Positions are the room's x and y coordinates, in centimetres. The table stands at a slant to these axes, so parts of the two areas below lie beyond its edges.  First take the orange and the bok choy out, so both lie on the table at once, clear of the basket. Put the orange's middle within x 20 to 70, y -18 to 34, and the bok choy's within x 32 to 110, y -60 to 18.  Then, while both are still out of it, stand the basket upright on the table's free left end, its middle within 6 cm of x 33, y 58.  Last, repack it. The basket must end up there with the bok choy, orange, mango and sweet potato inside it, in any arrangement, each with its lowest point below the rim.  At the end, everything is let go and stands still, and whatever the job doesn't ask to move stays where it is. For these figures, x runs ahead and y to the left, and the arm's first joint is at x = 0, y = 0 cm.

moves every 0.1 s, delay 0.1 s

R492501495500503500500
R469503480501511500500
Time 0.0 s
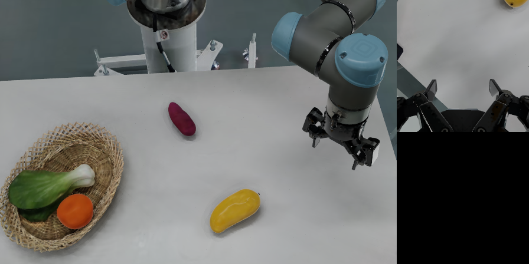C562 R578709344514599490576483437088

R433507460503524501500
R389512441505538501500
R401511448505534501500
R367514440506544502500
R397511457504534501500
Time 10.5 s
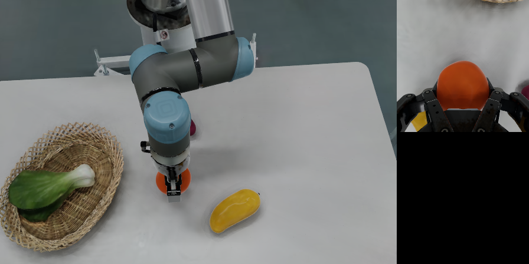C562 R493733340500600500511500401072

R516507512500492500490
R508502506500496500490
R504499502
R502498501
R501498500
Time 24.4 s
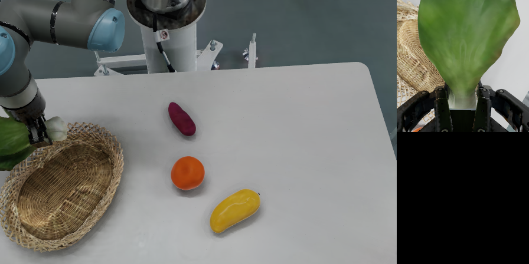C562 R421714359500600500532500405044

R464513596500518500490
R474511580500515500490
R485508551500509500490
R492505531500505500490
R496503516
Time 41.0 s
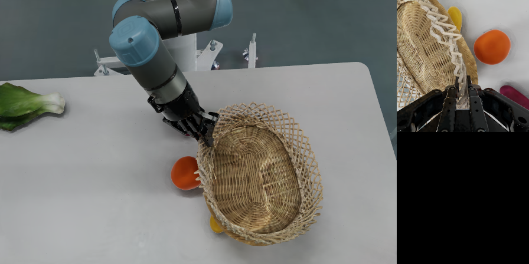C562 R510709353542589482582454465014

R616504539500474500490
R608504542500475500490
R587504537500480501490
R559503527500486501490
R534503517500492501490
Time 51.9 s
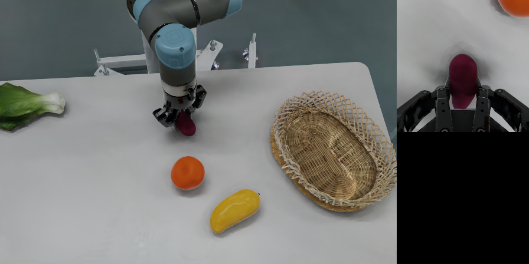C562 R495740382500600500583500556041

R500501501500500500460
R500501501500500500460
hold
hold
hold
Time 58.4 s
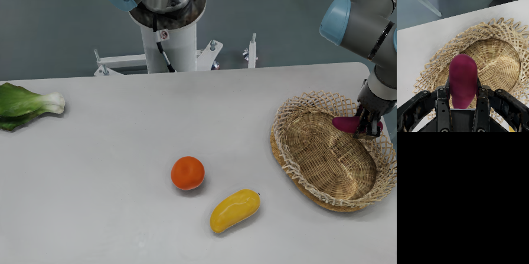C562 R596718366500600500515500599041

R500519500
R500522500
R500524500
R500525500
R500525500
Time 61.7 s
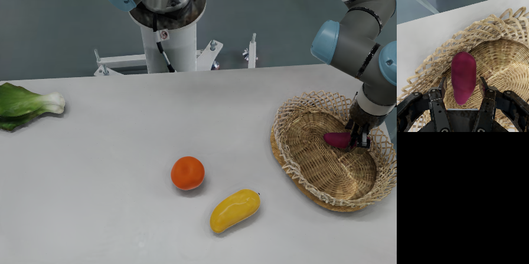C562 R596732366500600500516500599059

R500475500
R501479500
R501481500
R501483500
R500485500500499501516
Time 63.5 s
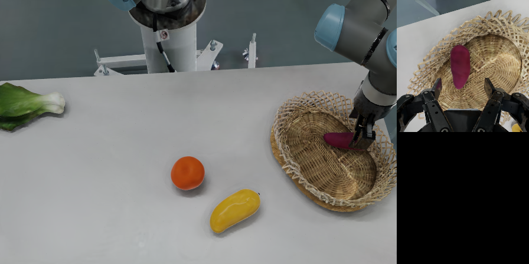C562 R593721364500600500520500598075

R390502450501544500500
R408502460500536500500
R390502459500543500500
R372502461500549501500
R394502470500541501500
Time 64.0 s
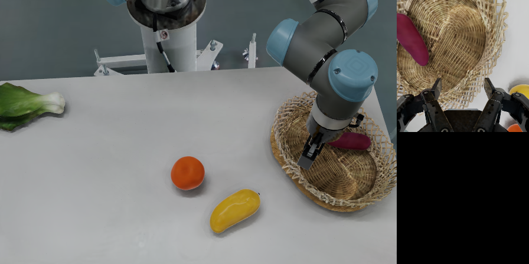C562 R565721351500600500556500583075

R371502472500549501500
R352503479500557500500
R378503485500547500500
R357503493500555500500
R394503498500541500500
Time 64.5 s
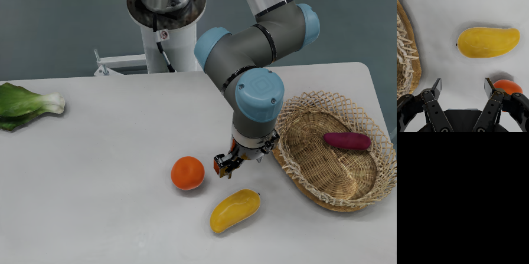C562 R526722342500600501590500544075

R372503507500550500500
R353504519500558500500
R379504518500548500500
R363505531500556500500
R400504526500542500500
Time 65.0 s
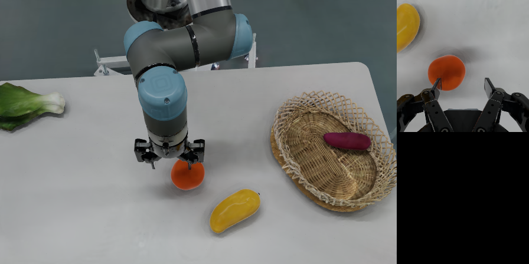C562 R487722344500600501600500493075

R385504539500550500500
R375505552500557500500
R398504545500546500500
R391505557500552500500
R392506567500554500500
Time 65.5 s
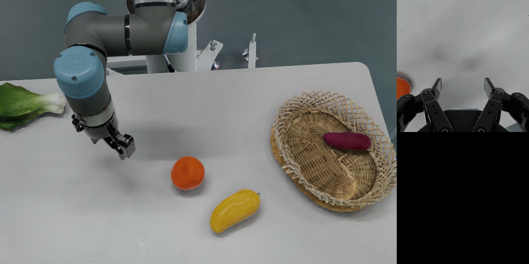C562 R453723356500600500583500444075

R416505555500543500500
R416505563500546500500
R421505567500545500500
R424505570500546500500
R432505569500543500500
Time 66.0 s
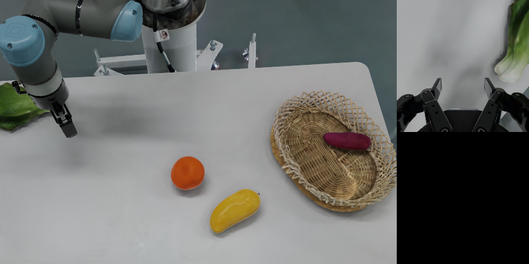C562 R426725374500600500546500411075

R444505560500537501500
R460504546500527501500
R475503531500518500500
R486502518500510500500
R493502510500505500500
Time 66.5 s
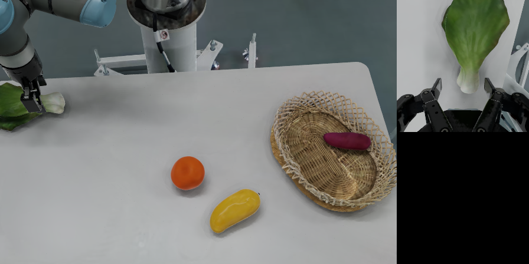C562 R410726390500600500513500401075

R497501505
R498501503
R499501502
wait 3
R500507500
R500513500
R500518500
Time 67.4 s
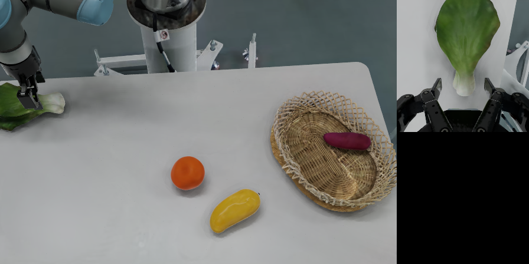C562 R409726392500600500510500400075

R500523500
R500525500
R500526500
R500526500
R500526501
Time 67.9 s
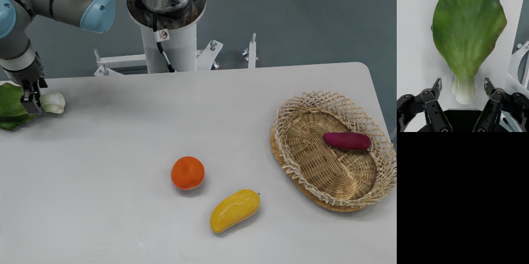C562 R409731392500600500510500400075

R501522501
R501517501
R501513500
R500510500
R500509500
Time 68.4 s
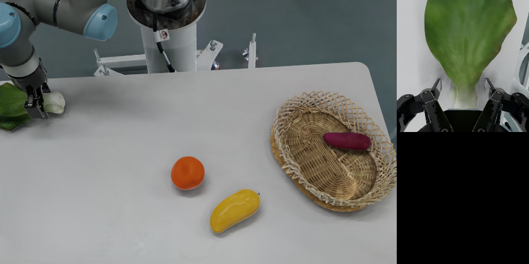C562 R409738392500600500510500400075

R500507500501500500460
R500505500501500500460
R501504500501500500460
R501502500
R501502500500500500460
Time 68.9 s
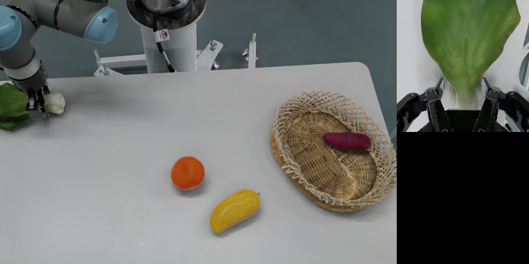C562 R409739392500600500510500400058

R501501500500500500460
R501501500500500500460
R501501500500500500460
R501501500500500500460
hold
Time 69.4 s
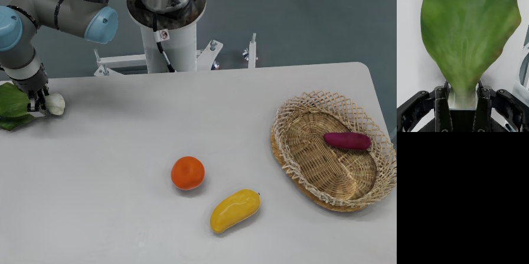C562 R409740392500600500510500400045

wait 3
R500495500
R500489500
R500483500
R500478499
R500475499
R500474499
R500474499
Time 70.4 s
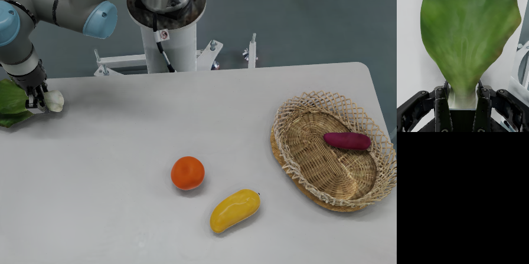C562 R409735392500600500510500400045

R499474499
R499478499
R499478499
R499478499
R499476499
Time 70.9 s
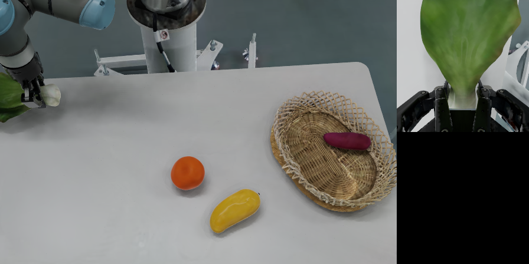C562 R409728392500600500510500400045

R499475499
R499474500
R500474500
R500474500
R500474500
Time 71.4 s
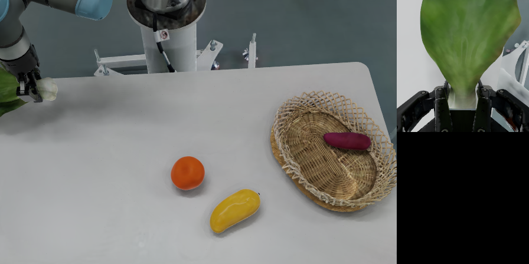C562 R409721392500600500510500400045

R499478499
R499484499
R499490499
R499494499
R499496500
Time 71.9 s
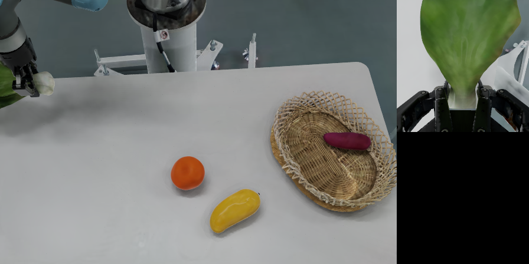C562 R409716392500600500510500400045

R500498500
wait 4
R501500498500499500490
R505500492500495500490
R512500483500489500490
R521499471500481500490
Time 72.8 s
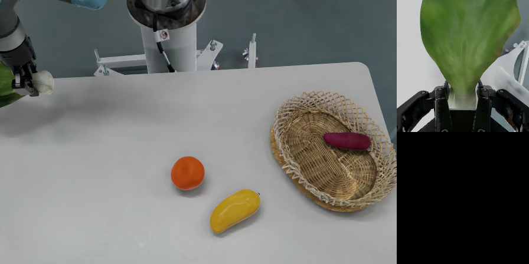C562 R409715392500600500510500401045

R532499459501473499490
R543498448501466499490
R556498439501458499490
R568498432501452500490
R581498426500446500490
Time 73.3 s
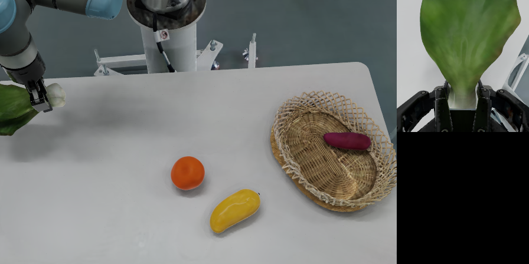C562 R417714381500600500534500406045

R594499423500440500490
R607499423500436500490
R586500441500450500490
R596500444501447500490
R607501446501444500490
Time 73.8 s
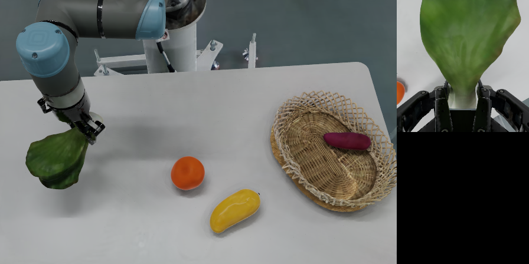C562 R446713357500600500584500445045

R625501446501437500490
R602502459500449500490
R613502462500445500490
R623503468500443500490
R599503476500454500490
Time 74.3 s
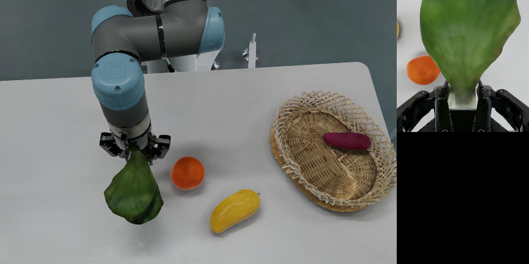C562 R478713342500600500600500499045

R613503480500449500490
R623504486501446500490
R600504491501456500490
R611504496501452500490
R618505502500450500490
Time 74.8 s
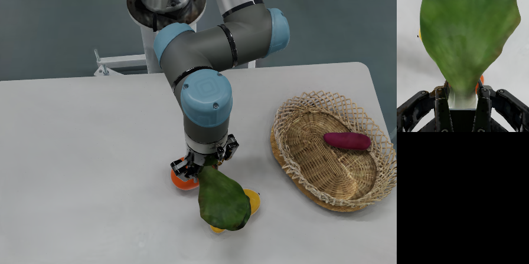C562 R512714336500600500587500550045

R628506508500445500490
R602505509500457500490
R603506514500456500490
R600506519500458500490
R600506522500458500490
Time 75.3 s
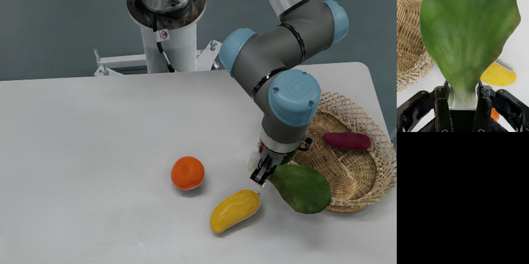C562 R545715337500600500552500585045

R596506525500459500490
R586505525500464500490
R570505523500470500490
R551504518500478500490
R533504512500486500490
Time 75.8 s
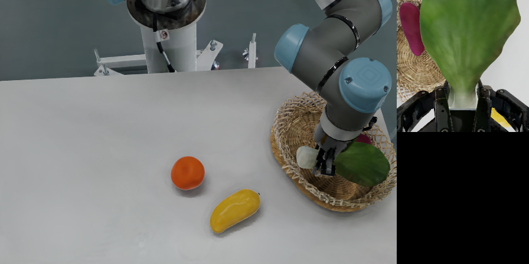C562 R572716344500600500516500599045

R519503507500492500490
R510503503500496500490
R505502501
R502502500
R501502500
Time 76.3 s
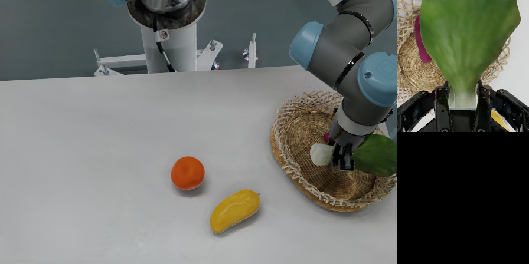C562 R578716346500600500506500600045

R501502500
R500502500
R500502500
R500502500
R500502500
R500502500
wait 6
R500506500
R500512500
R500517500
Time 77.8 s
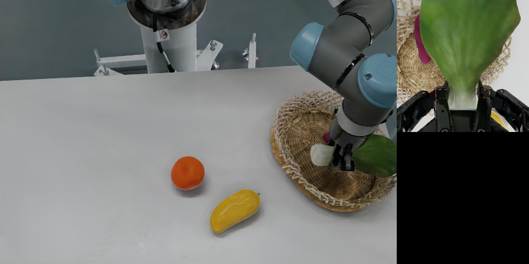C562 R578717346500600500506500600045

R500521500
R500523500
R500524500
R500525500
R500525500
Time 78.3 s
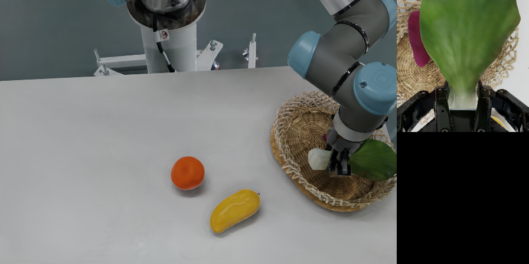C562 R578723346500600500506500600045

R500521500
R500521500
R500521500
R500522500
R500522500
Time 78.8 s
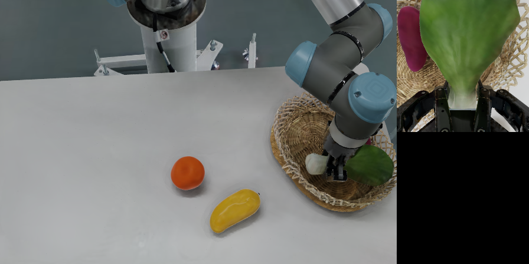C562 R578730346500600500506500600045

R500519500
R500515500
R500510500500499500516
R499506500500499500516
R499503500500499500516
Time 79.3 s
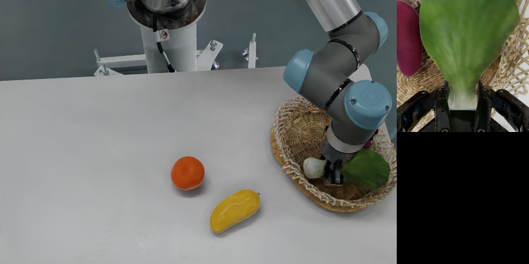C562 R578735346500600500506500600045

R499501500500500500516
R500500500500500500516
R500500500
hold
hold
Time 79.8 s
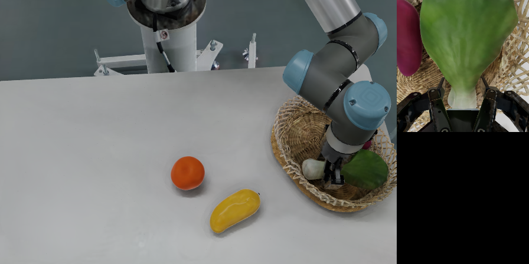C562 R578735346500600500505500600061

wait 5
R500494500
R500488500
R500482500
R500477500
R500473500
R500473500
R500472500
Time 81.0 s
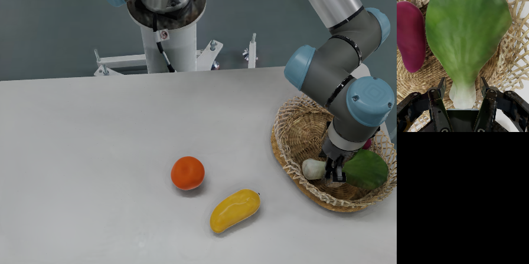C562 R578731347500600500505500600061

R500472499
R501476499
R501480499
R500484500
R500486500500500500528
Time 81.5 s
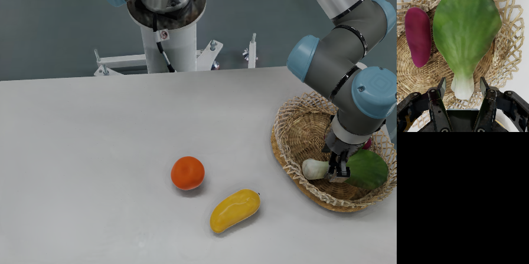C562 R578725346500600500505500600061

R500486500500500500528
R500489500500500500528
R500491499500500500528
R501493499500500500519
R501495499
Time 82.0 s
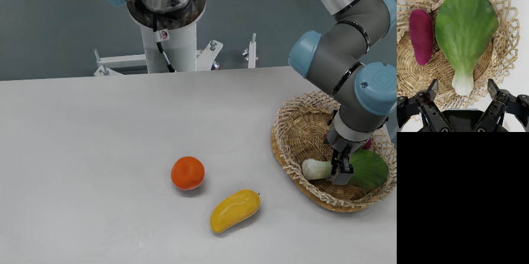C562 R578722347500600500505500600084

R501496500
R500497500
R500497500
R500497500
R500497500
R500497500
R500497500
R500497500
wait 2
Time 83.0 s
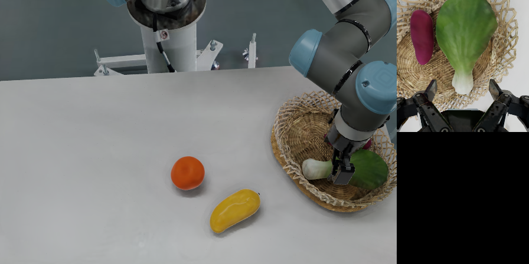C562 R578721346500600500505500600088

hold
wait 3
R498502498500499500500
R491503494500496500500
R480505487500492500500
R467507479500487500500
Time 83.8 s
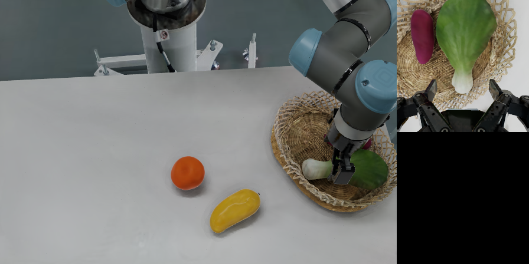C562 R577720346500600500504500600088

R453510472500482500500
R441512467500478500500
R430514463500474500500
R423515462500472500500
R418515462500471500500
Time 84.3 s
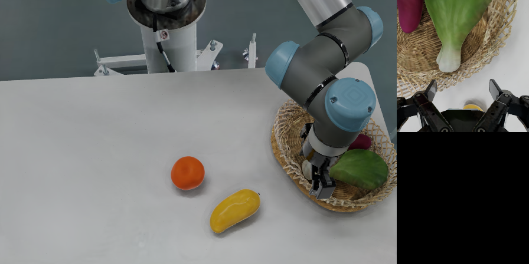C562 R563722338500600500485500599088

R416515464500470500500
R417515468500471500500
R422514472500473500500
R429513477500476500500
R441511482500480500500
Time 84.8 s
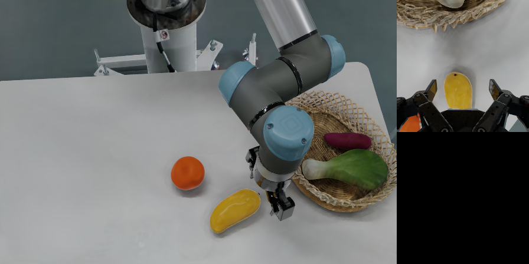C562 R539726327500600500456500590088

R456509487500485500500
R471507492500490500500
R483505496501494500500
R491504498501497500500
R496503499
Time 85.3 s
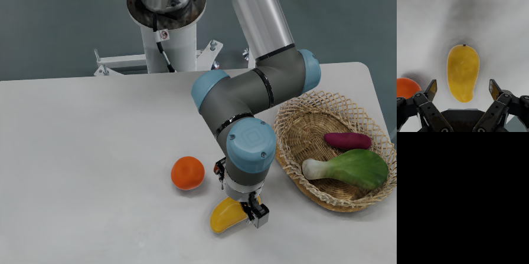C562 R526728324500600500443500582088

R498503499
R499502499
R499502499
R499502500
R499502500
R500502500
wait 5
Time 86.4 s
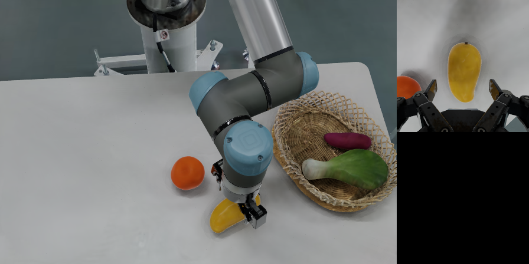C562 R526729324500600501443500582088

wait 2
R500506500
R500512500
R500517500
R499522501
R499524501
R499525501
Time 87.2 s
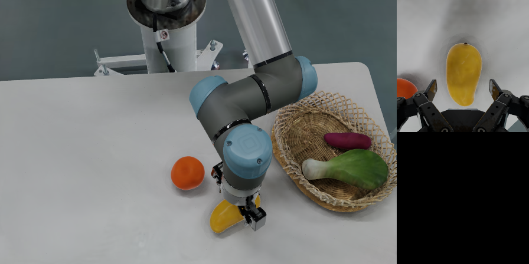C562 R526732323500600500443500582088

R499525501
R499522501
R500518501
R500514501
R500509501500500501460
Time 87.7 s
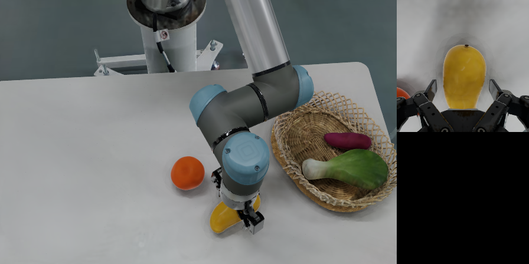C562 R526739323500600500443500582088

R500506501500500501460
R499503501500500501460
R499502500
R499501500500500500460
R499501500500500500460
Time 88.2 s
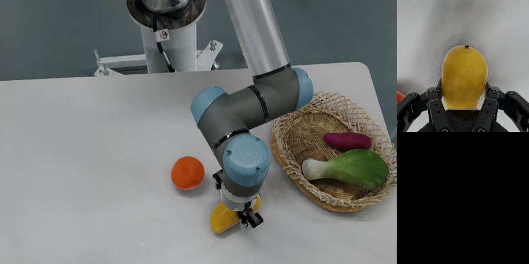C562 R526740323500600500443500582062

R499500501500500500460
R499500502500500500460
R499500502500500500460
hold
R499500502
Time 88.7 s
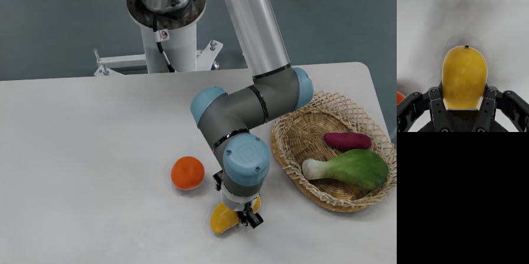C562 R526740323500600500443500582059

R499500502
hold
R499494501
R499488501
R499482501
R499476500
R500473500
R500472500
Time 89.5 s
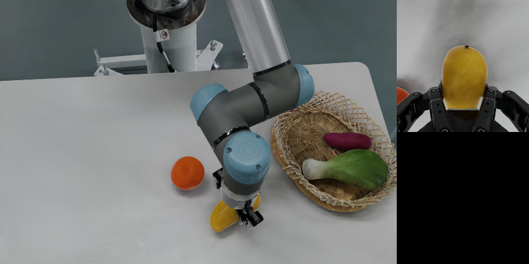C562 R526738324500600500443500582059

R500472500
R500472500
R500477500
R500477500
R499477500
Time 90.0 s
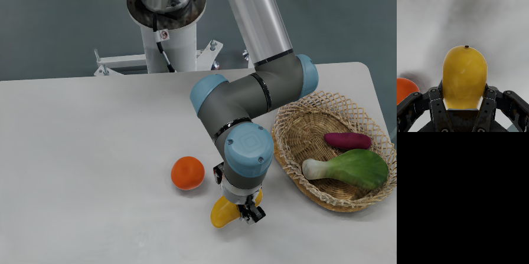C562 R526730324500600500443500582059

R499475500
R499478500
R500484500
R500489500
R500493500
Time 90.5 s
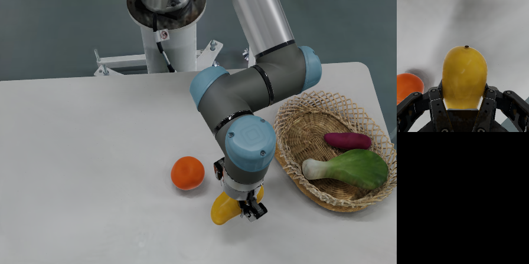C562 R526725324500600500443500582059

R500495500
R500496500
R499497500
R499498500
hold
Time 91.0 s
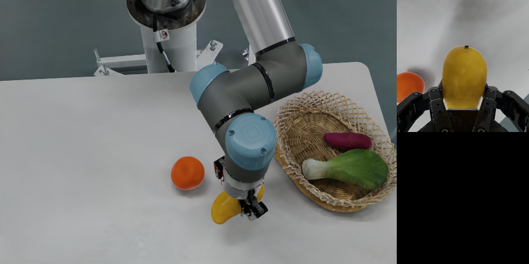C562 R526723324500600500443500582059

hold
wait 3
R502501501500499500490
R506500504500495500490
R513499508500489500490
R522497513500482500490
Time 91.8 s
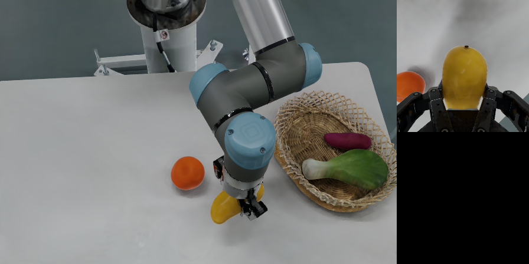C562 R526723324500600500442500581059

R530495519500474500490
R537493525500467500490
R543492531500460500490
R548491536500455500490
R551491541500450500490
